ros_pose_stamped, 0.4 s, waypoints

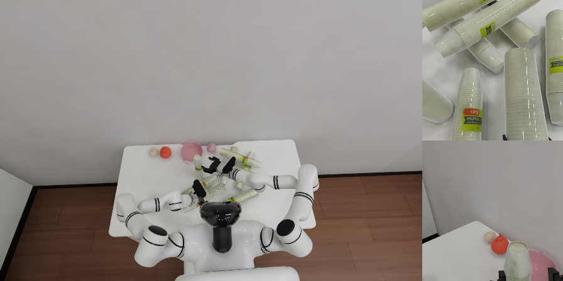R 424 45 284, 56 68 -47, 77 -63 0, 59. L 296 77 96, 31 -36 -88, -88 -47 -12, 47. Camera -124 31 1406, 52 -1 -85, -5 -100 -2
right_pose: {position: {x: 0.4239, y: 0.0448, z: 0.2835}, orientation: {x: -0.774, y: -0.367, z: -0.467, w: 0.220}}
right_gripper: {position: 0.0589}
left_pose: {position: {x: 0.2955, y: 0.0768, z: 0.0958}, orientation: {x: 0.824, y: -0.510, z: 0.236, w: 0.073}}
left_gripper: {position: 0.0468}

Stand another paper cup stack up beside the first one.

right_pose: {position: {x: 0.4254, y: 0.0428, z: 0.2868}, orientation: {x: -0.773, y: -0.367, z: -0.467, w: 0.221}}
right_gripper: {position: 0.0600}
left_pose: {position: {x: 0.2985, y: 0.0778, z: 0.1005}, orientation: {x: 0.825, y: -0.508, z: 0.236, w: 0.073}}
left_gripper: {position: 0.0398}
